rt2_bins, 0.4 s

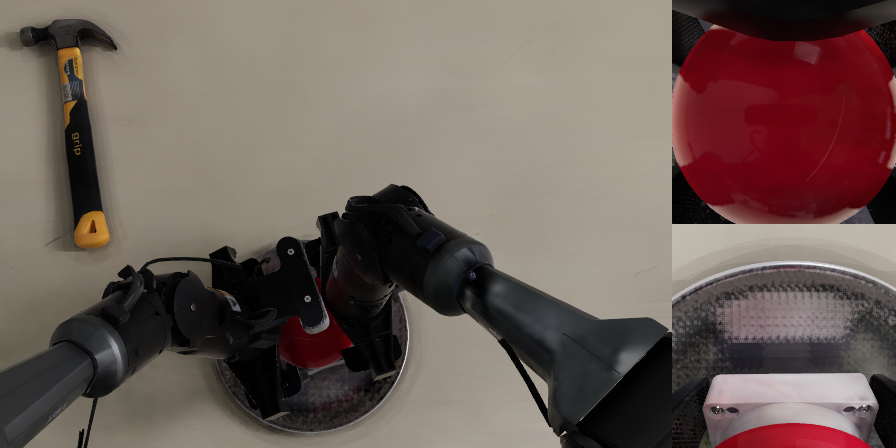R 283 -12 36, -8 13 -99, -95 -31 3, 84. L 263 52 40, 10 -38 -92, -95 -32 3, 84. Camera 94 2 877, 32 -1 -95, -2 -100 0

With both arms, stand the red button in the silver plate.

0 127 128 118 128 128 128 144 128 128 119 128 128 127 144
